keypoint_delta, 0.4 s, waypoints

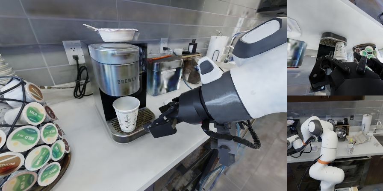R 30 231 265, -63 64 44, -56 2 -83, 88. Camera 370, 0 50 87, 100 -1 0

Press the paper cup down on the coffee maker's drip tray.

R499502501503501503497499496
